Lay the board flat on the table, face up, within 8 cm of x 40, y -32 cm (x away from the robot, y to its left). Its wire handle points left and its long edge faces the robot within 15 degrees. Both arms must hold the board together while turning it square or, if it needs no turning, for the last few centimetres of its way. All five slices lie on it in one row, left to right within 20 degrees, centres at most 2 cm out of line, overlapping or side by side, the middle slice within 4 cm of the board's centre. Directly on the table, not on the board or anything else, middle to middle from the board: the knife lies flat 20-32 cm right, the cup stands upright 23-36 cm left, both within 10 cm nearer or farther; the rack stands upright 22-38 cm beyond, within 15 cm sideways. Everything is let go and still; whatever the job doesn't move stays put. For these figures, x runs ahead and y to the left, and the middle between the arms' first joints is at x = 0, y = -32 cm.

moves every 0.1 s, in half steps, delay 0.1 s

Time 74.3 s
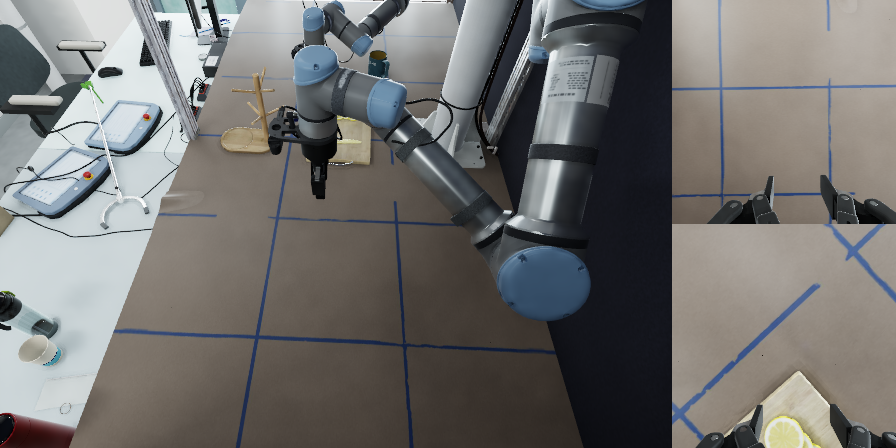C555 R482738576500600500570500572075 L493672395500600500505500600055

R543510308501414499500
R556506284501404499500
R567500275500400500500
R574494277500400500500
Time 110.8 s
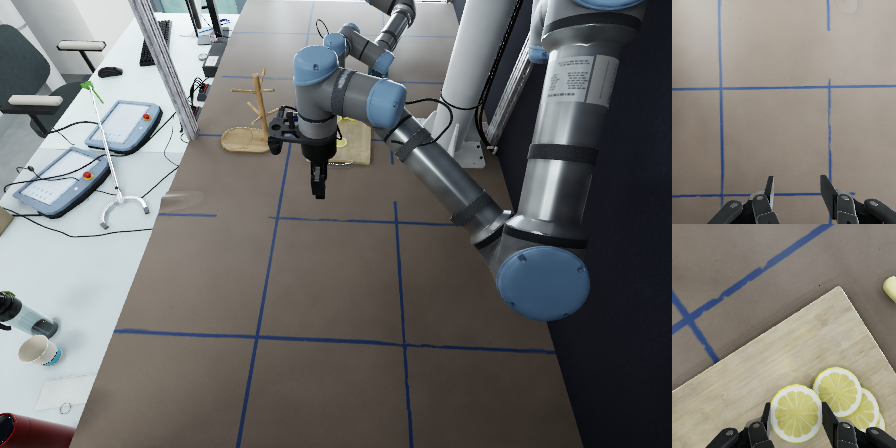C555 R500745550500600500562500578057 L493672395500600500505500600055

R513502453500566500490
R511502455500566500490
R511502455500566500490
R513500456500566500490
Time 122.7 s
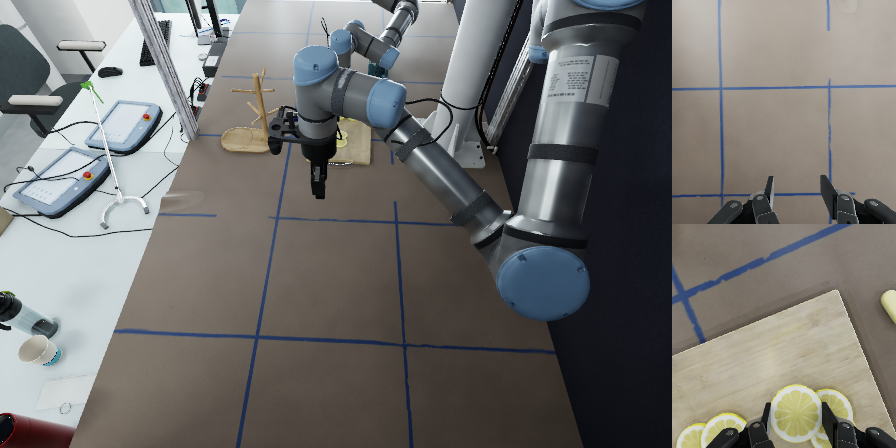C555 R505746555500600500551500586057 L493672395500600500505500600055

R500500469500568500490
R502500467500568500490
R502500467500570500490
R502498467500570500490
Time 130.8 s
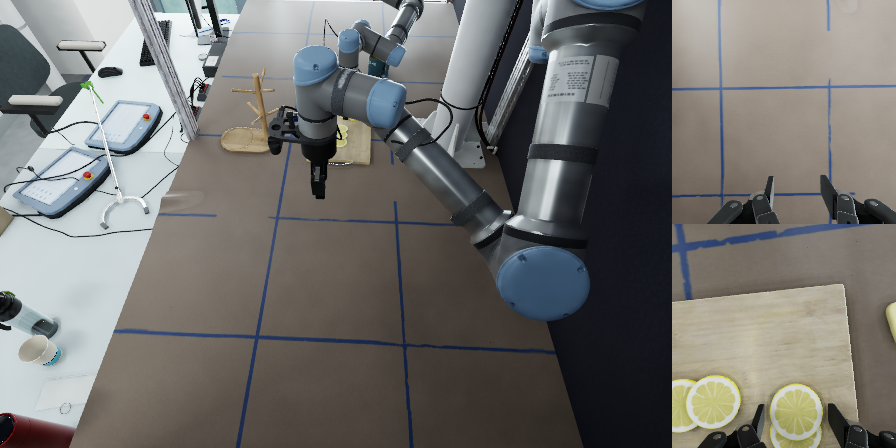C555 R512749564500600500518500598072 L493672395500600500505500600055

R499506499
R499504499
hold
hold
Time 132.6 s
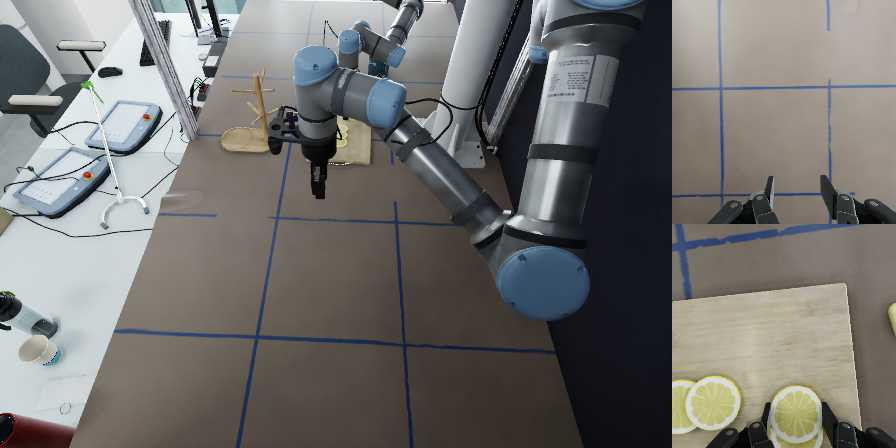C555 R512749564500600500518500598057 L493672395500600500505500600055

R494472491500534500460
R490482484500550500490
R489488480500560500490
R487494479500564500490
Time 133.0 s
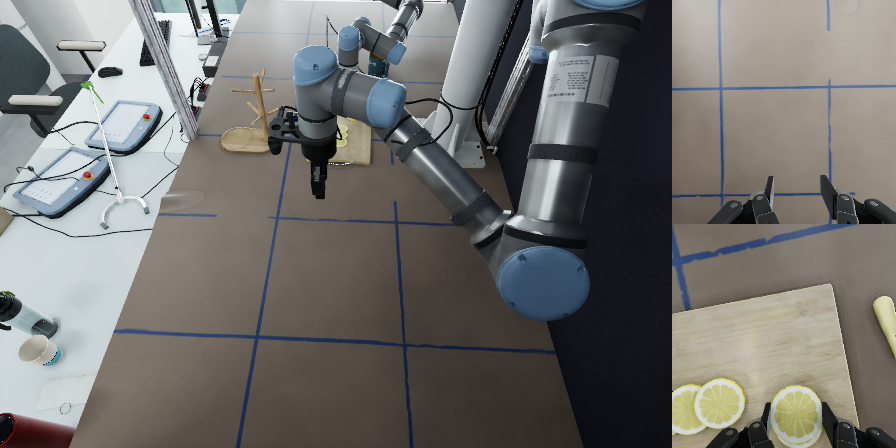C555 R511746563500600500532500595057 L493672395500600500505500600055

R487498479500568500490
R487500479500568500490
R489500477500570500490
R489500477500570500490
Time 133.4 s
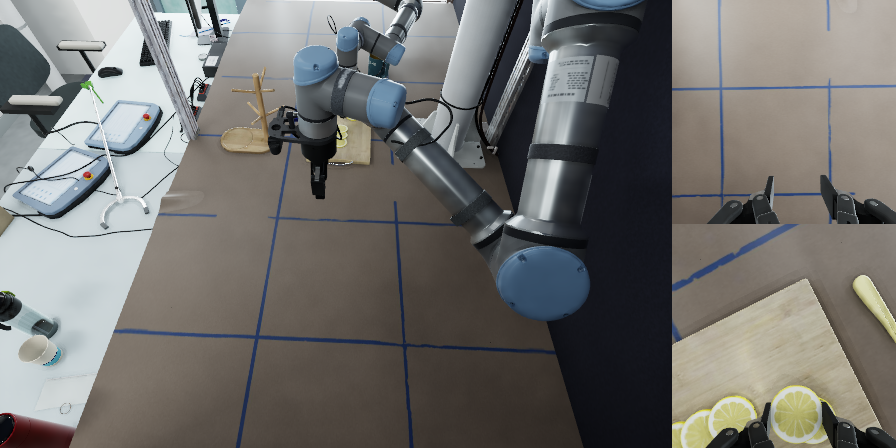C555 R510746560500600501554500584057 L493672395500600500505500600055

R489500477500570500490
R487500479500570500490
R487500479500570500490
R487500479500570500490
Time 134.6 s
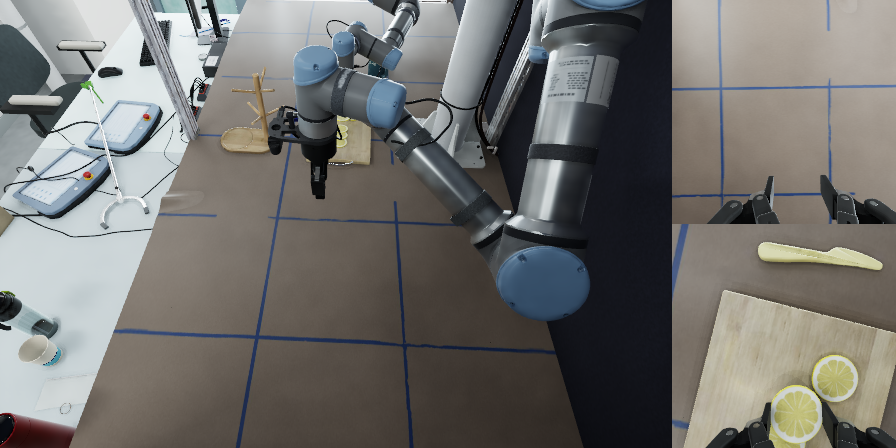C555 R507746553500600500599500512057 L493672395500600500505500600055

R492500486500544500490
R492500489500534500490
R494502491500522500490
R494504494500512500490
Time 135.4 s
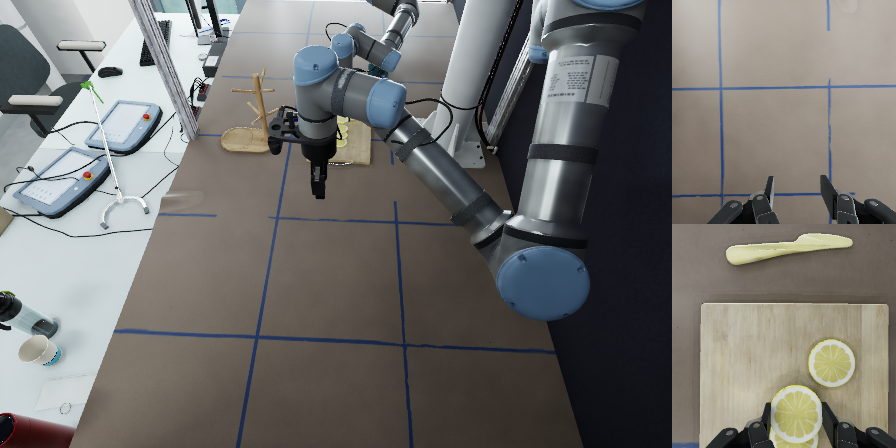C555 R506746551500600501600500493057 L493672395500600500505500600055

R499510499
R499510499
R499510499
R499510499
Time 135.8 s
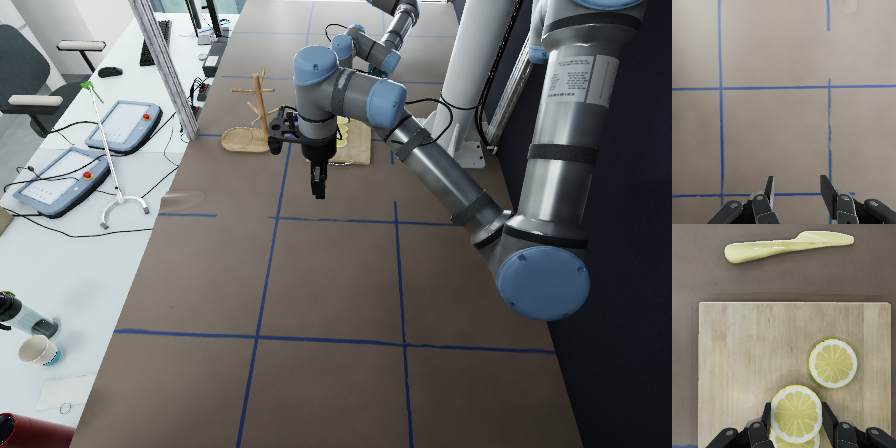C555 R506747551500600501600500493057 L493672395500600500505500600055

R499510499
R499510499
R499510499
R499508499
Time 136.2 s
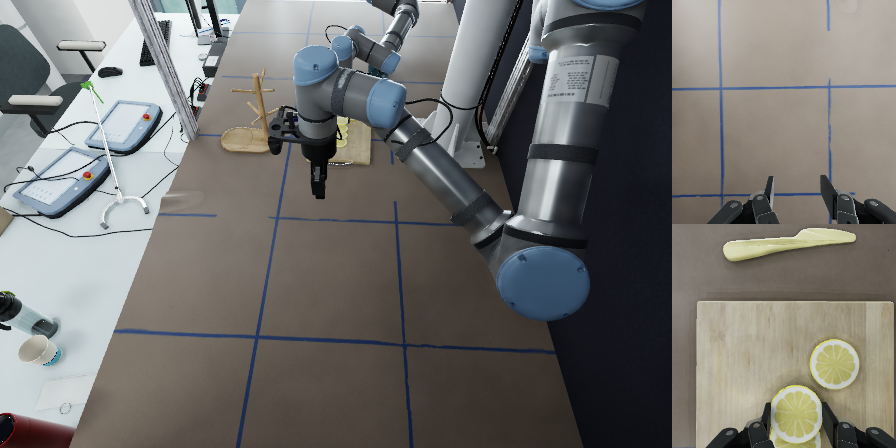C555 R506748551500600501600500493057 L493672395500600500505500600055

R499506499
R499504499
hold
hold
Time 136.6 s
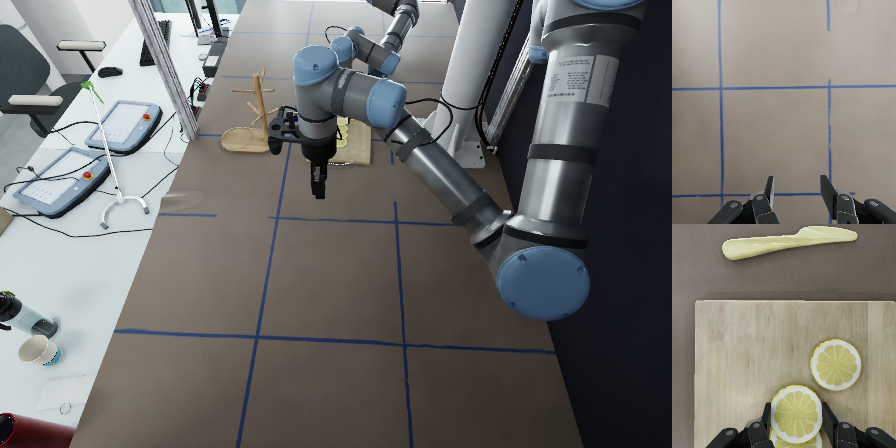C555 R506749551500600501600500493057 L493672395500600500505500600055

hold
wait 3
R500500500500500500515
R501500501500500500515
R501480501500500500515
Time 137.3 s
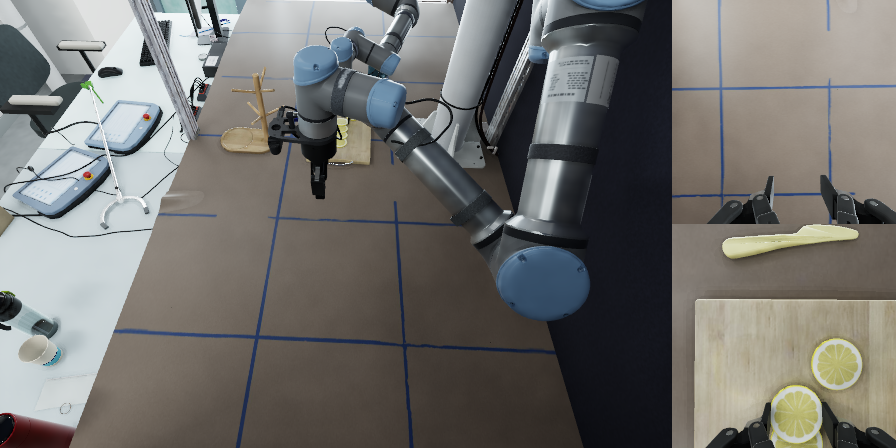C555 R506749551500600501600500493057 L493672395500600500505500600055

R501462501500500500515
R510462510500500500515
R515468518
R524480527
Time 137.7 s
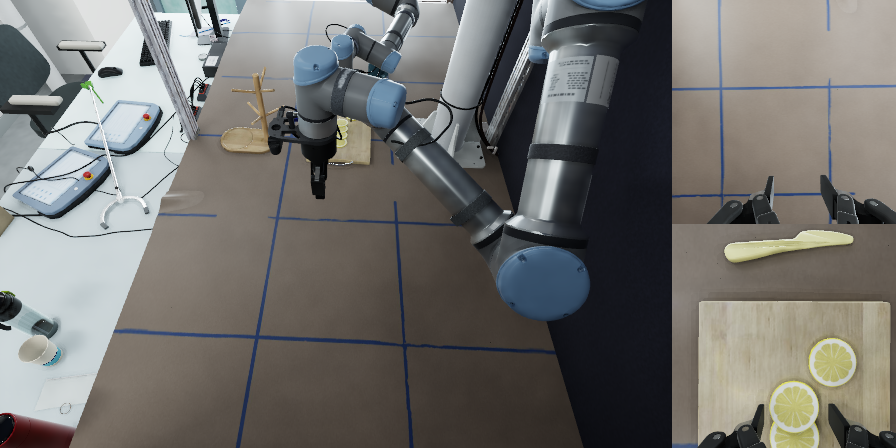C555 R506746551500600500600500493072 L493672395500600500505500600055

R528490534
R532496535
R531498534
R531500534
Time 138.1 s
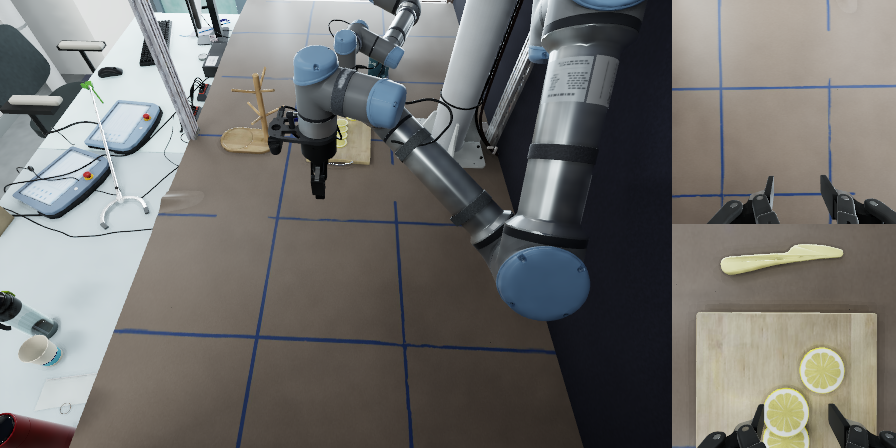C555 R509744554500600500600500493072 L493672395500600500505500600055

R531500534
R530500533
R530500530
R528500528
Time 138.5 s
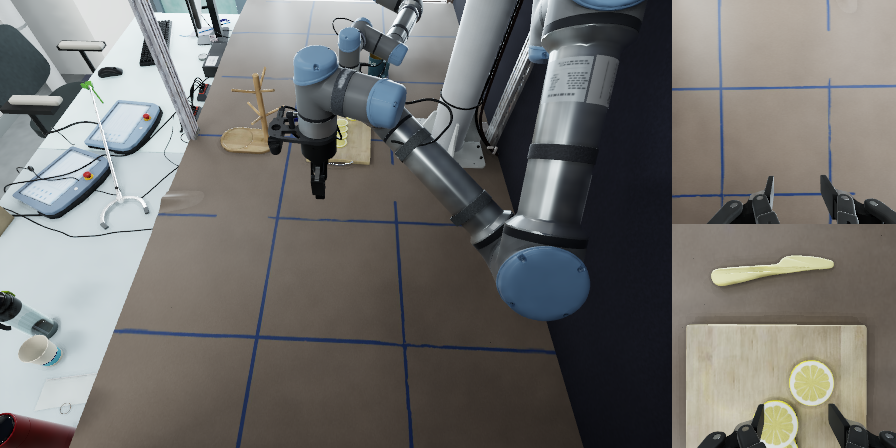C555 R513744558500600500600500493072 L493672395500600500505500600055

R527500527
R523500526
R520500523
R515500518
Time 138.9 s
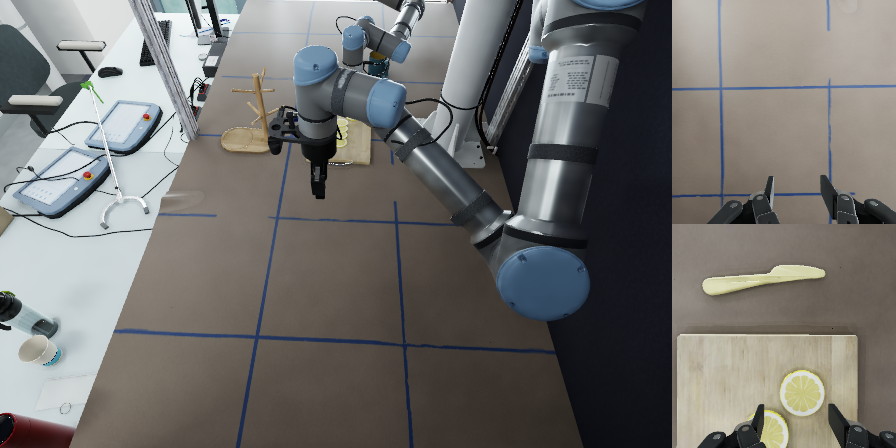C555 R516744561500600500600500493072 L493672395500600500505500600055

R511504514
R508508509
R506512506
R503514503
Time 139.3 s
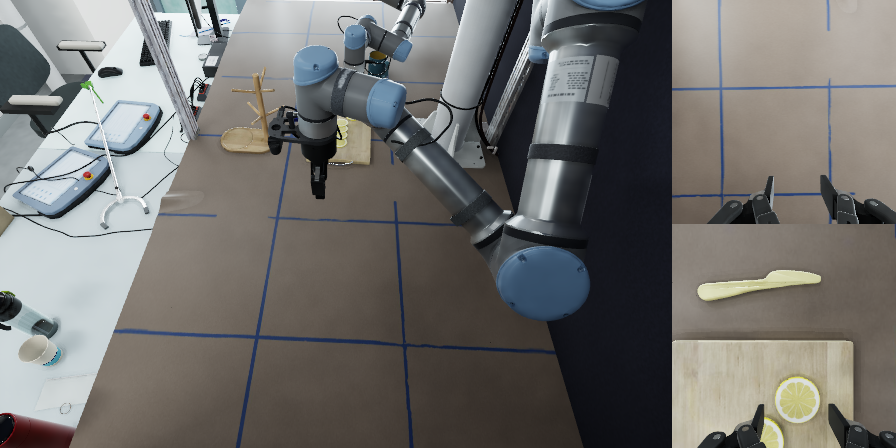C555 R518745562500600500600500493072 L493672395500600500505500600055

R501516504
R501516504
R501516504
R500514503
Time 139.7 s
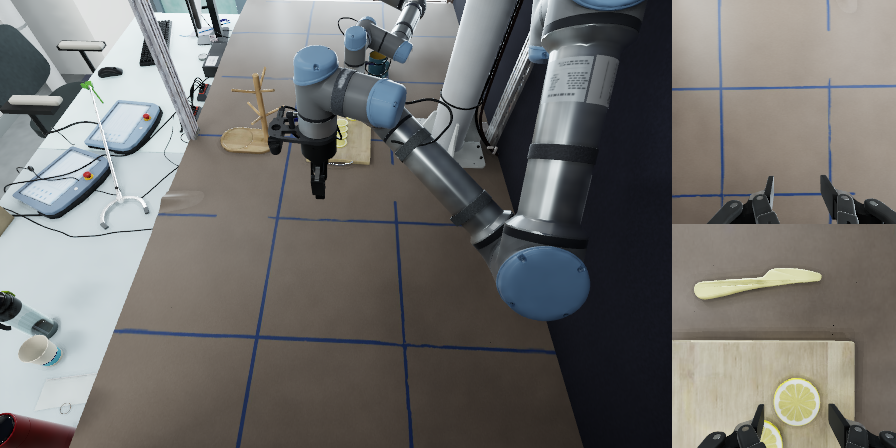C555 R518746562500600500600500493072 L493672395500600500505500600055

R500512503
R500512503
R500510503
R500510503
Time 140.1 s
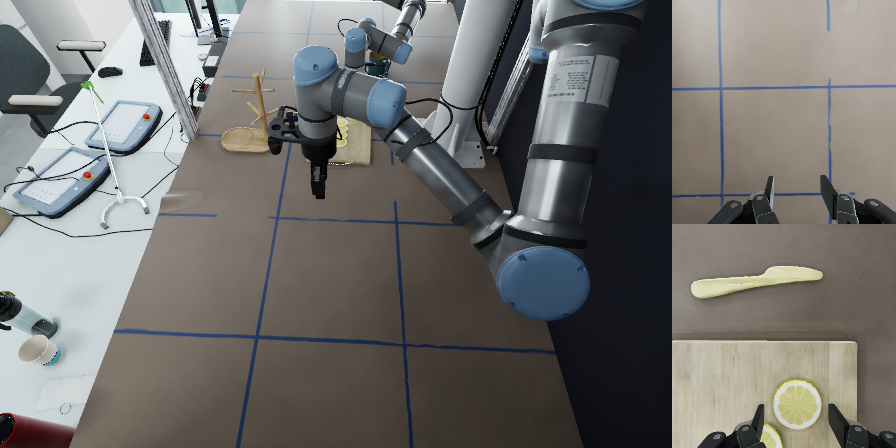C555 R518748562500600500600500493072 L493672395500600500505500600055

R500510503
R500510503
R500510503
R500510503
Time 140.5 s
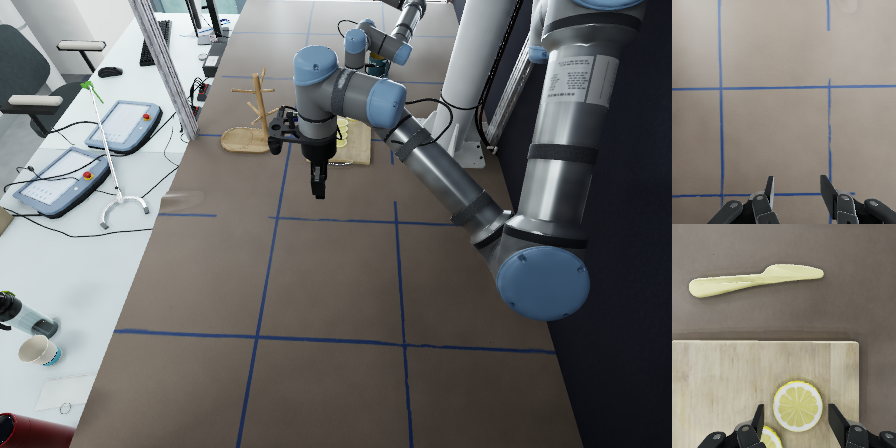C555 R518749562500600500600500493072 L493672395500600500505500600055

R500510503
R501510504
R501510504
R501508504
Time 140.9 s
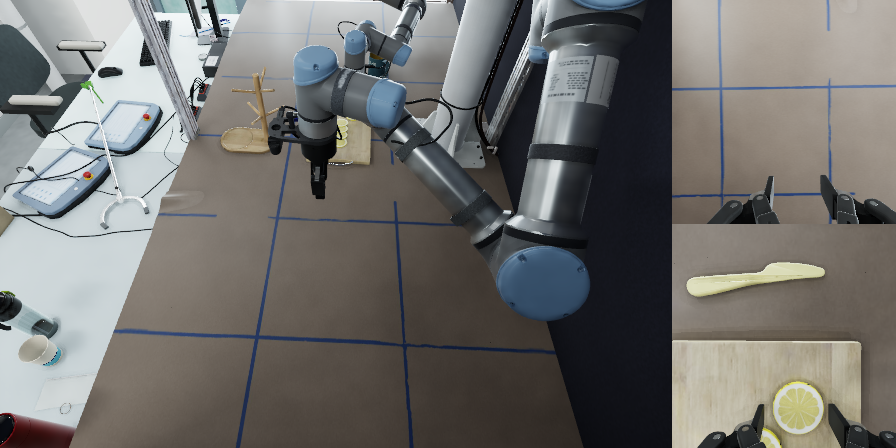C555 R518750562500600500600500493072 L493672395500600500505500600055

R501506504
R500504503
R500502503
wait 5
R500500500500500500460
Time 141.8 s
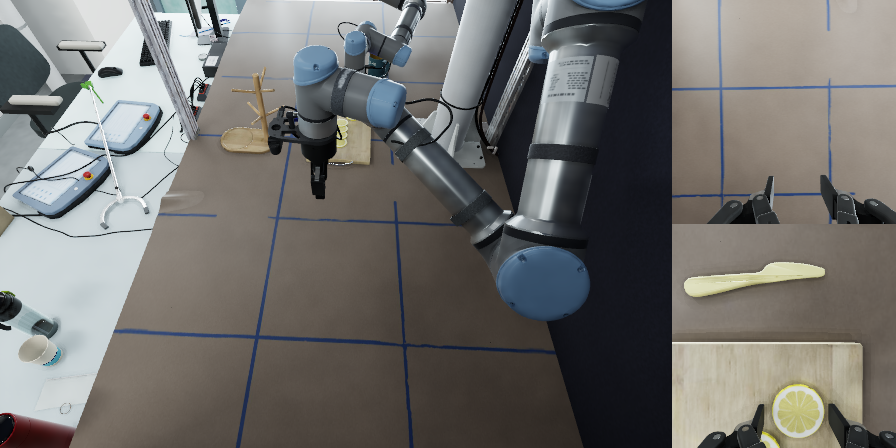C555 R518750563500600500600500493072 L493672395500600500505500600055

R500500500500500500460
R500500500500500500460
hold
R500478500500500500460
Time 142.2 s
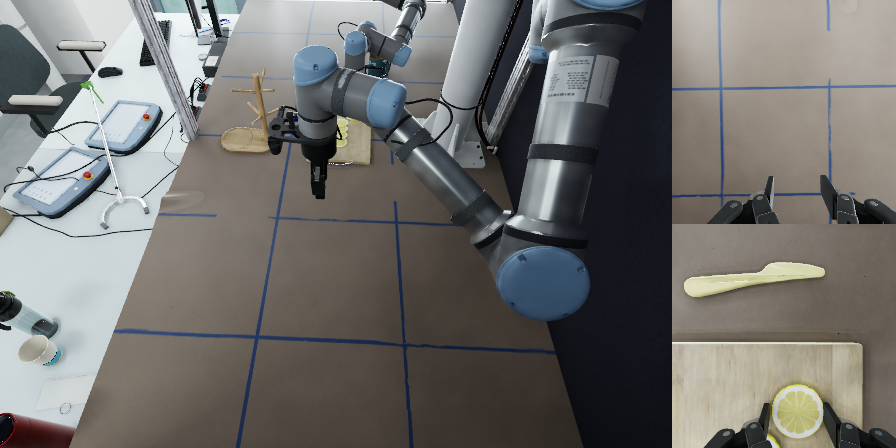C555 R518750563500600500600500493056 L493672395500600500505500600055

R500454500500500500460
R489454497500500500460
R476460493499500501460
R468474490
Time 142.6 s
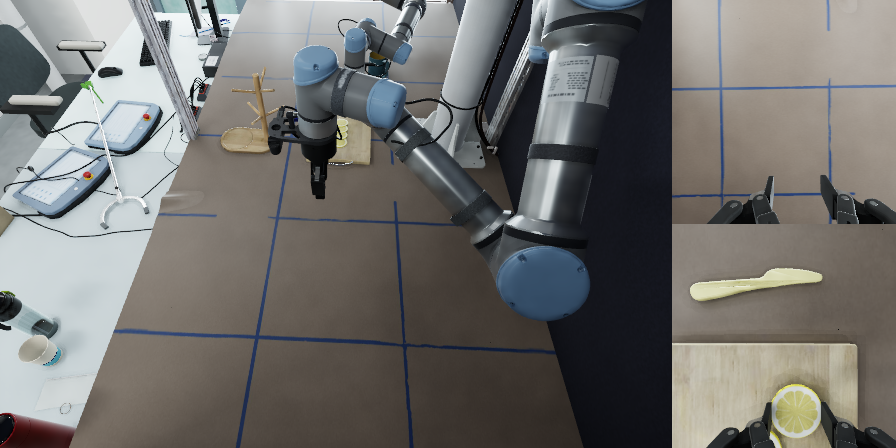C555 R518747563500600501600500493056 L493672395500600500505500600055

R463484486
R462492487
R465496490
R468496490
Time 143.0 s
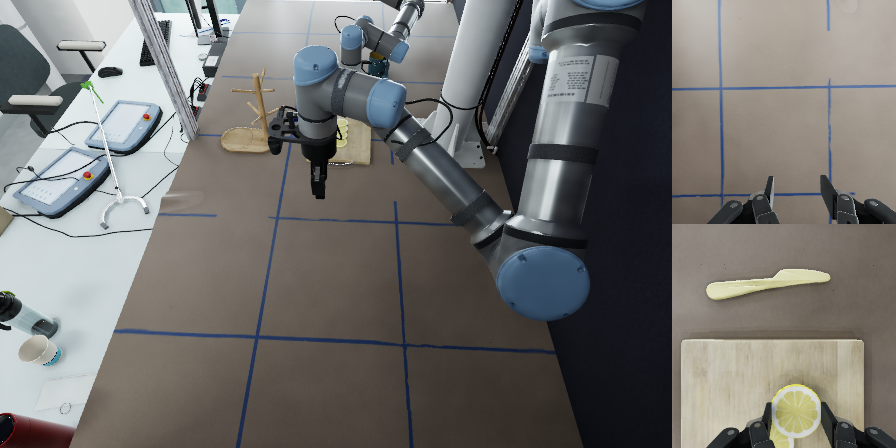C555 R513745562500600501600500493056 L493672395500600500505500600055

R470496490
R473496490
R476498490
R477498491
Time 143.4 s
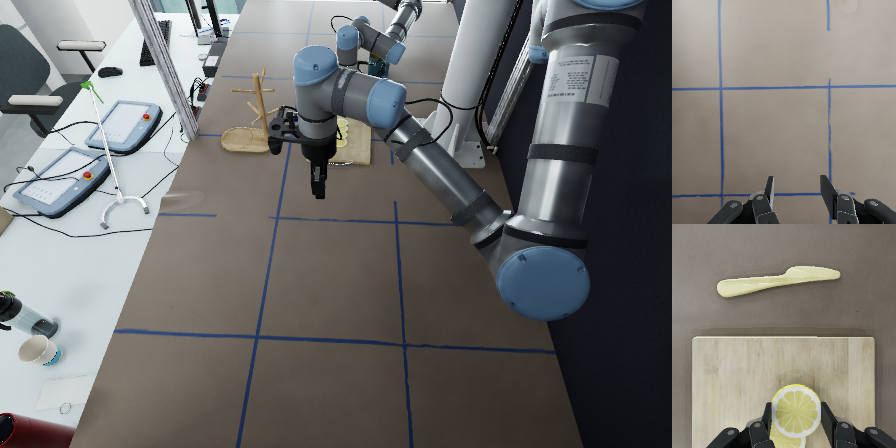C555 R510745561500600501600500493056 L493672395500600500505500600055

R479498490
R480498491
R484498493
R489500494
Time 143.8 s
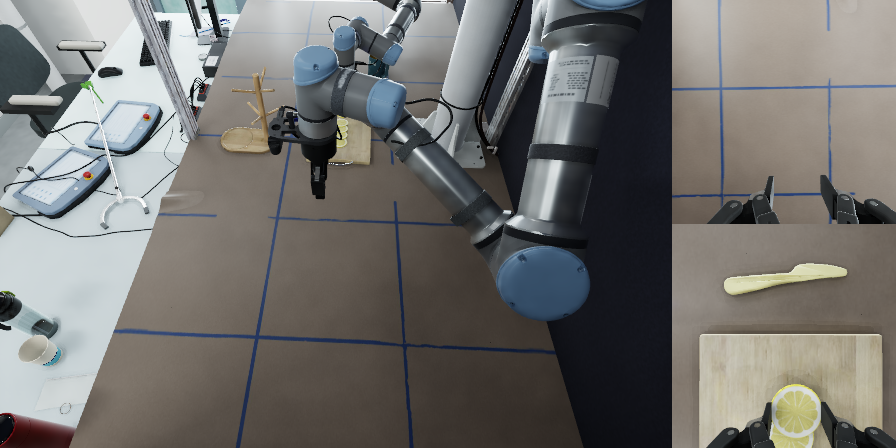C555 R508745561500600501600500493056 L493672395500600500505500600055

R493502496
R496504496
R496506496
R499506496
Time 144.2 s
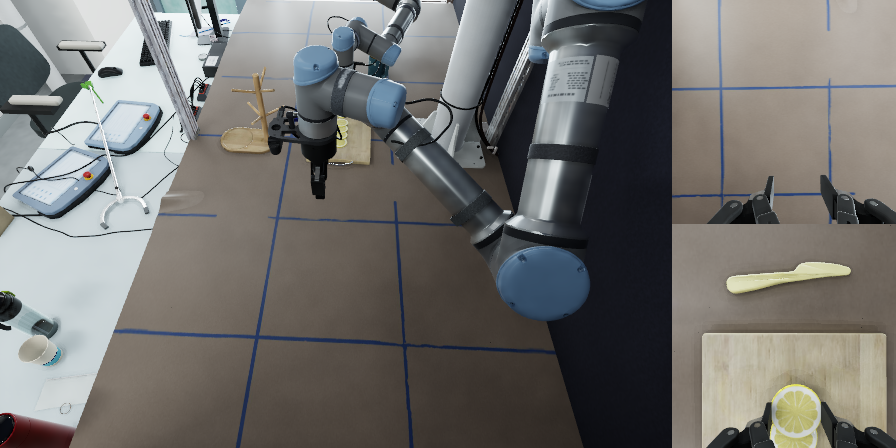C555 R507745561500600501600500493056 L493672395500600500505500600055

R499506496
R499506496
R499506496
R499508496
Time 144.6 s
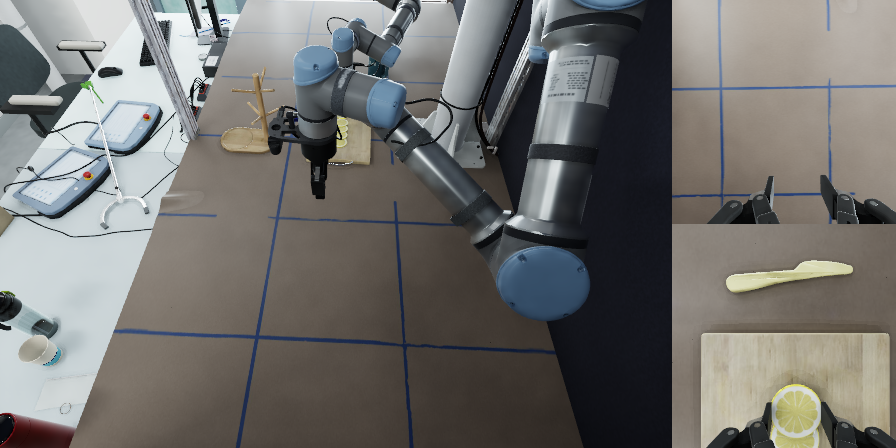C555 R507746561500600501600500493056 L493672395500600500505500600055

R500508494
R500508494
R500506494
R501506496
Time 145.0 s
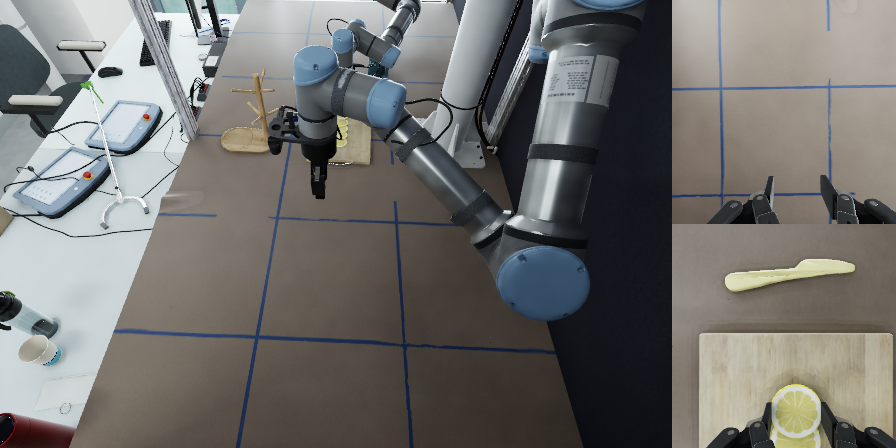C555 R507748561500600501600500493056 L493672395500600500505500600055

R501506496
R501504496
R500504497
hold
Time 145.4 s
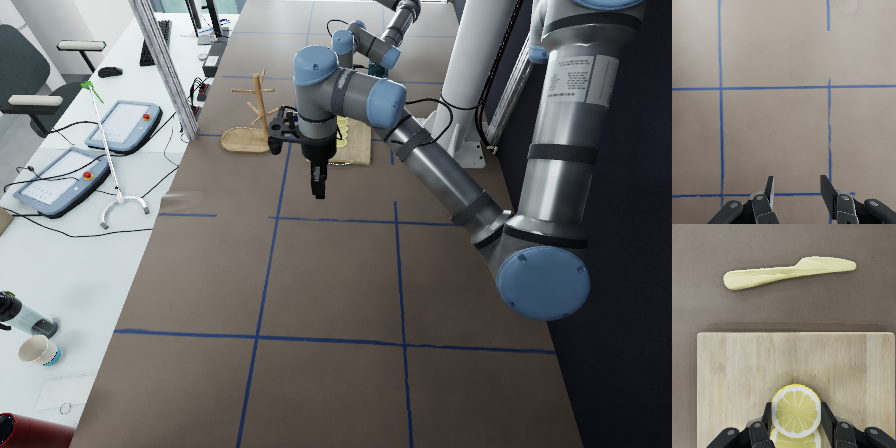C555 R507748560500600500600500493056 L493672395500600500505500600055

hold
hold
hold
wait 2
R500498497500500500516
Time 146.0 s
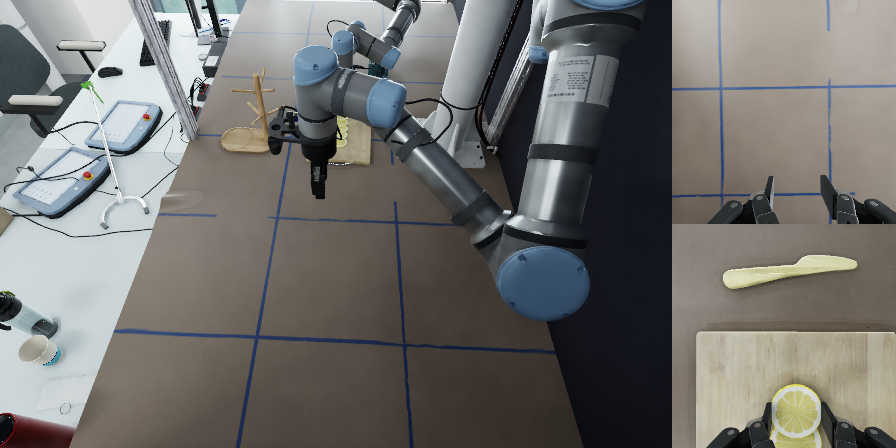C555 R507749560500600500600500493056 L493672395500600500505500600055

R499498499500500500516
R500498500500500500516
R500498500500500500516
R500500500500500500516
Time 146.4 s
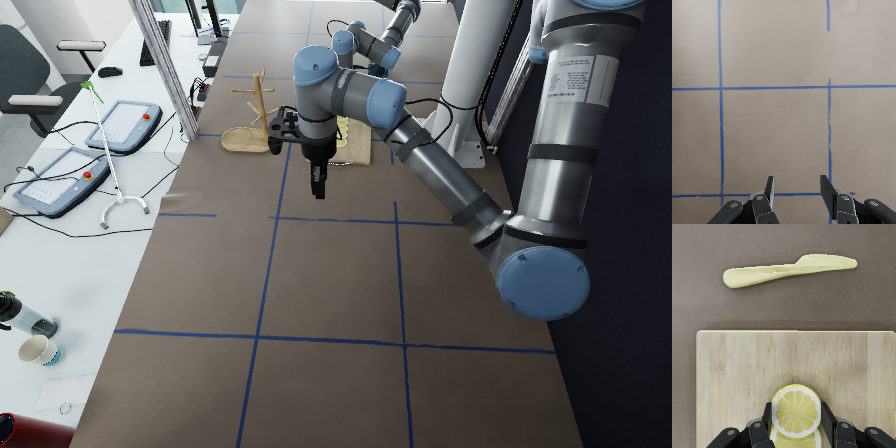C555 R507748560500600500600500493063 L493672395500600500505500600055

hold
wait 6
R500460500
R500420500
R500422500
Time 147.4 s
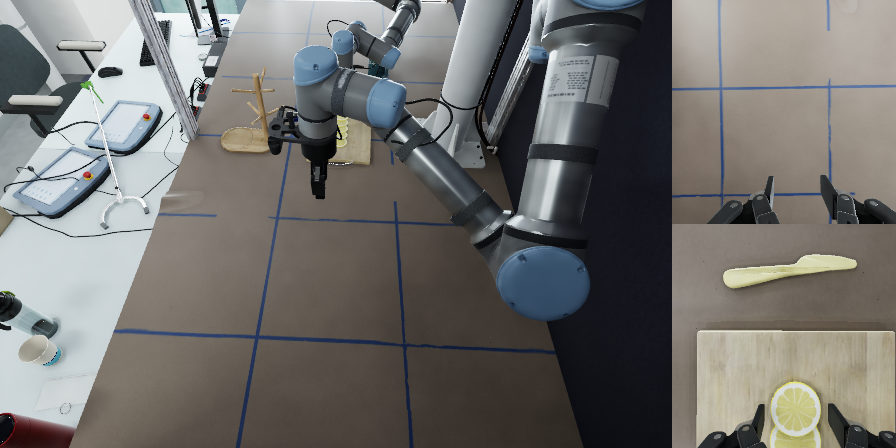C555 R507747560500600500600500493072 L493672395500600500505500600055

R499436501
R500460503
R500478503
R500490500
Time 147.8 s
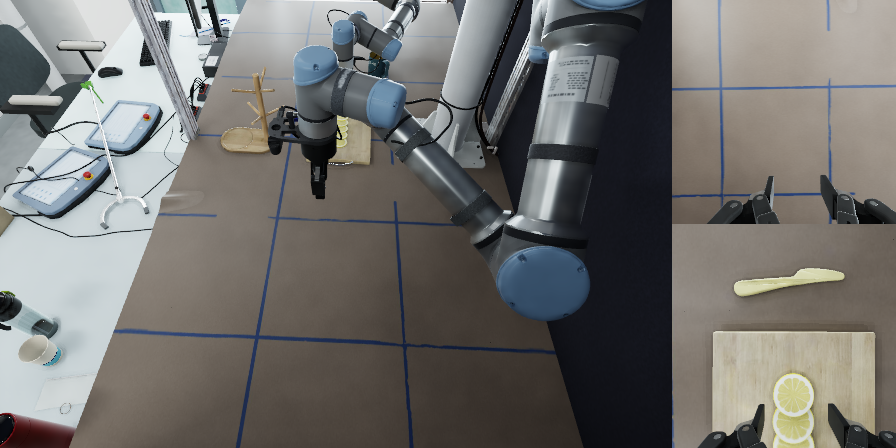C555 R507738560500600500600500493072 L493672395500600500505500600055

hold
R500506500
R500508500
R500508500
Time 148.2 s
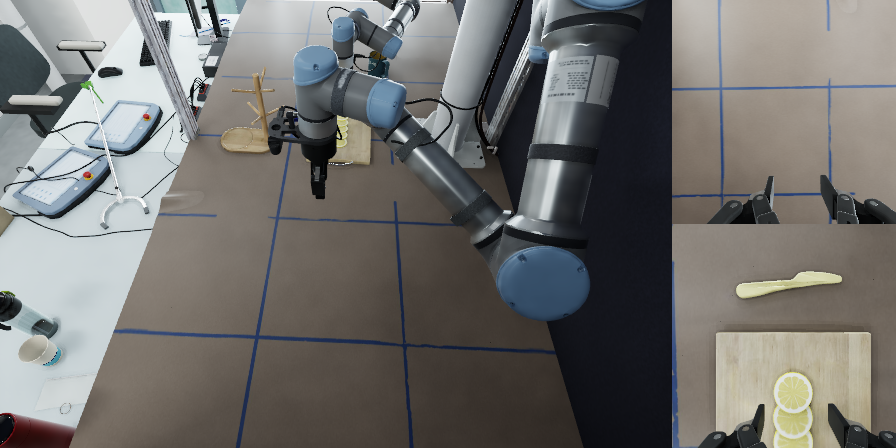C555 R507737560500600500600500493072 L493672395500600500505500600055

R500508500
R500508500
R501506501
hold
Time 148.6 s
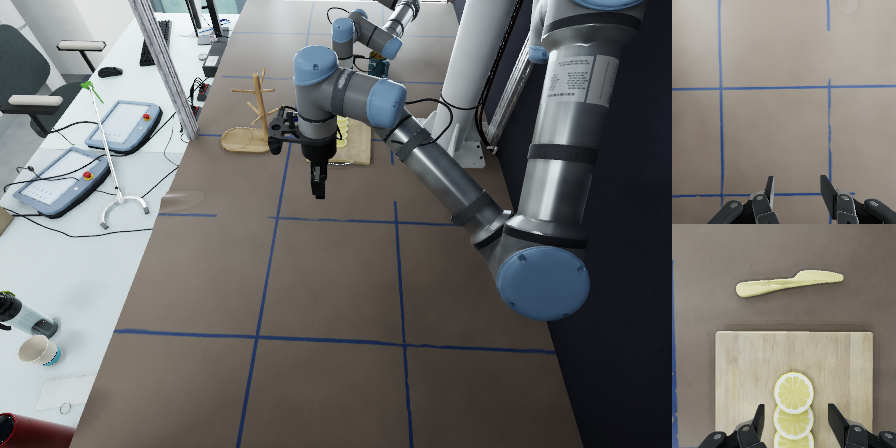C555 R506738560500600500600500493072 L493672395500600500505500600055

hold
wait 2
R504500513500496500500
R514500542500488500500
R529500589500476500500
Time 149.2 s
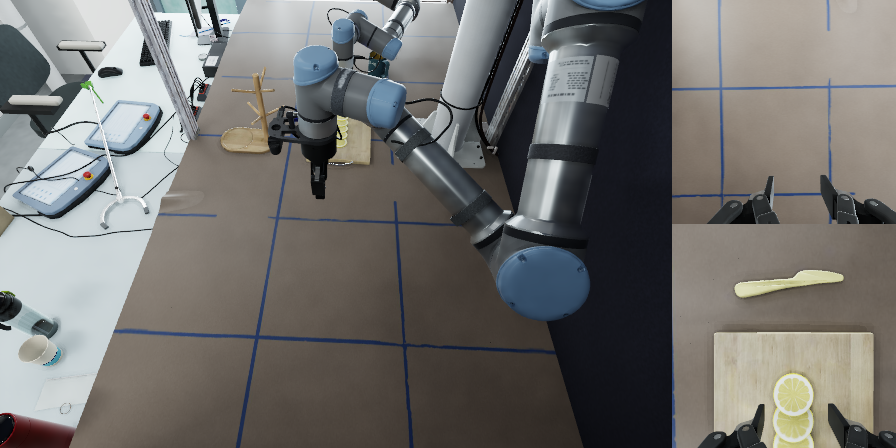C555 R507739561500600500600500494072 L493672395500600500505500600055

R549496640500460500500
R571486688500446500500
R591470725499432499500
R577470683499444499500
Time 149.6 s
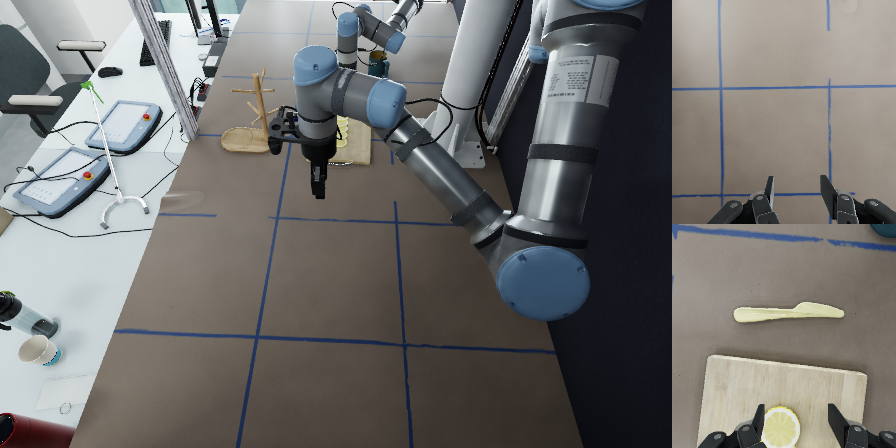C555 R513739579500600501599500511072 L493672395500600500505500600055

R588450694499438499500
R600430697500436500500
R612406704500428500500
R618388698499426501500
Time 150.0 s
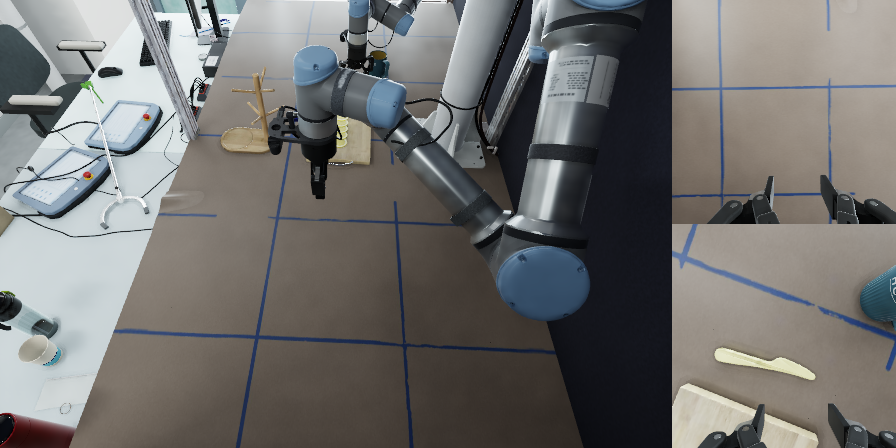C555 R525733604500600500593500537072 L493672395500600500505500600055

R614382677499430501500
R597388643499440501500
R573408602500454500500
R546436564500470500500
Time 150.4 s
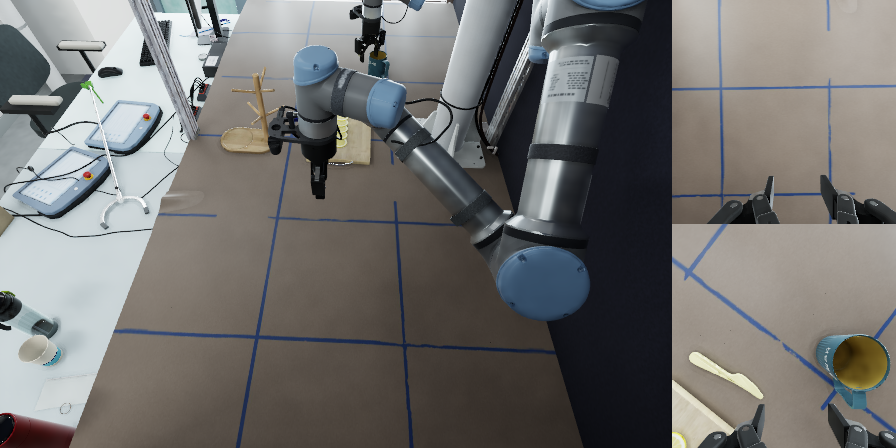C555 R538720624500600500579500561072 L493672395500600500505500600055

R527460535500482500500
R514478517500492500500
R507488507
R503494503
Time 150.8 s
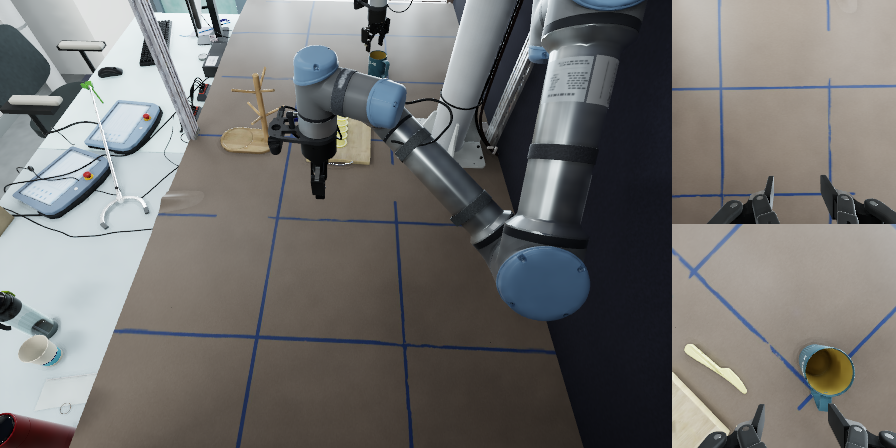C555 R541716629500600501574500567072 L493672395500600500505500600055

R500496500
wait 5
R504506507500496500500
R517520531500488500500
R534538568500476500500
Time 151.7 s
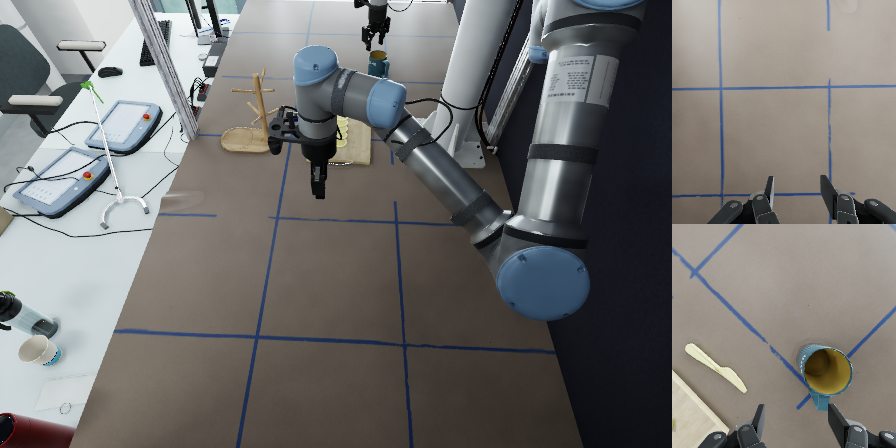C555 R541715629500600500574500567072 L493672395500600500505500600055

R553552605500464500500
R565556630500456500500
R569550637500456500500
R560538618500462500500
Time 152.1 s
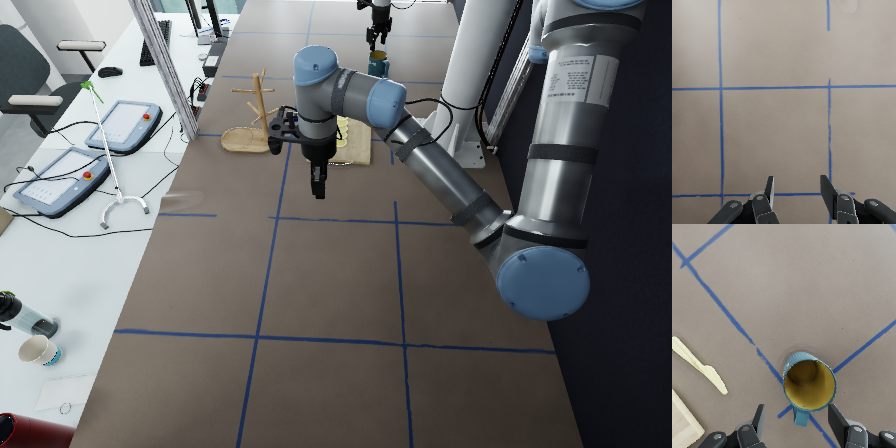C555 R548721641500600500563500578072 L493672395500600500505500600055

R542524585500474500500
R527514552501484499500
R515508530501492499500
R507504516
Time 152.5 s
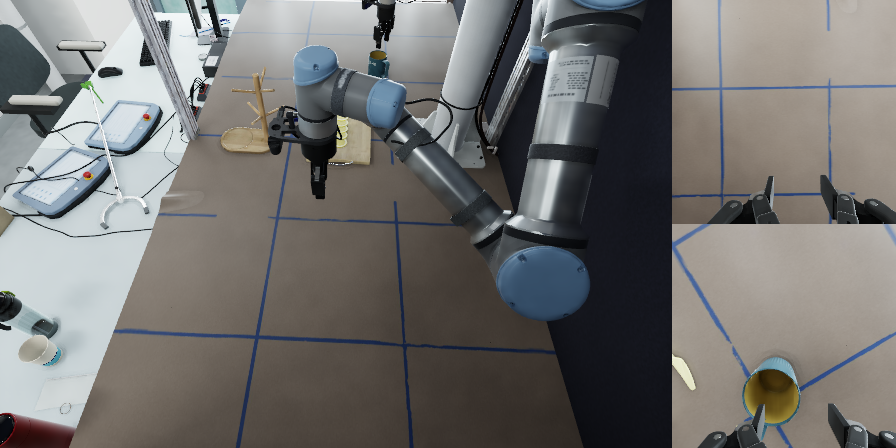C555 R552723651500600499554501584072 L493672395500600500505500600055

R504504510
R503504506
R501502504
hold
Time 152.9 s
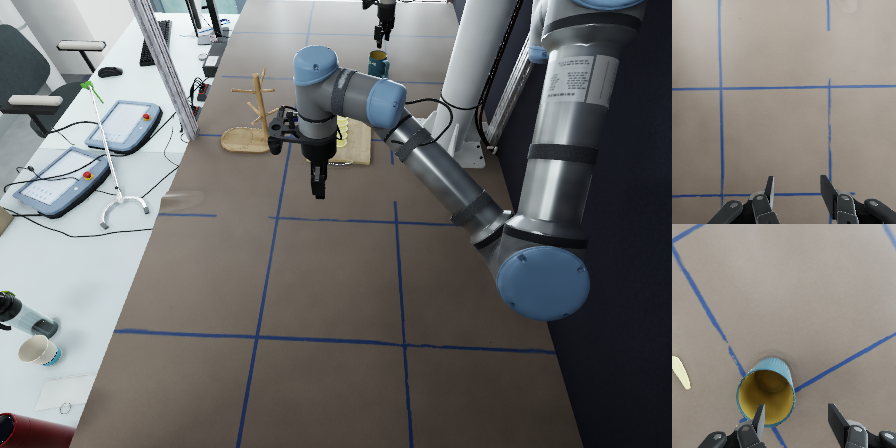C555 R553724651500600500554500584072 L493672395500600500505500600055

hold
hold
hold
R499510499500500500464
R497518497500500500464
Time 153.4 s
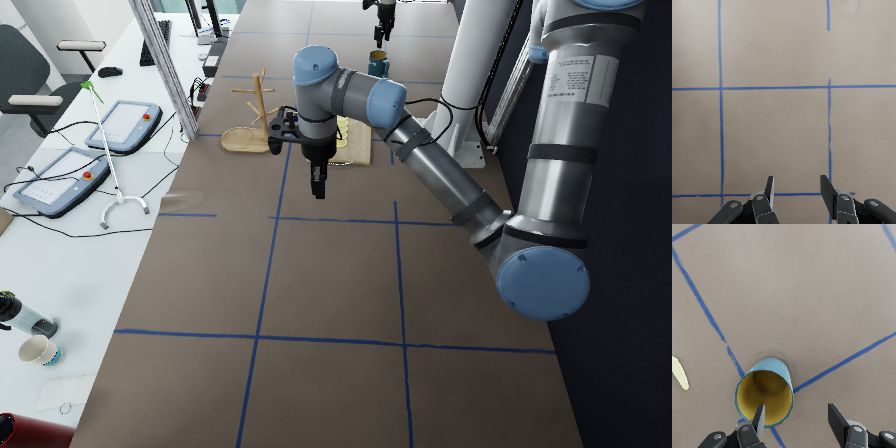C555 R553724652500600500554500584072 L493672395500600500505500600055

R497524494500500500464
R494524491
R494524491499500501475
R496524493499500501490
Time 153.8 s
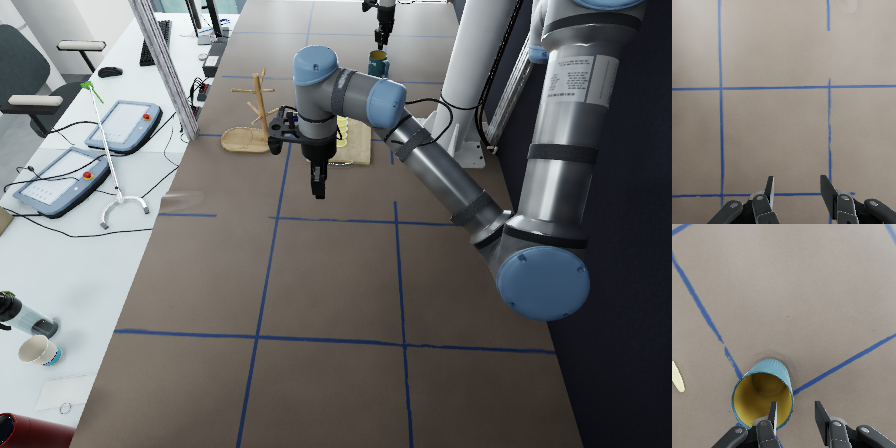C555 R553726652501600501554499584041 L493672395500600500505500600055

R497524494
R497524494
R499522496
R499520496
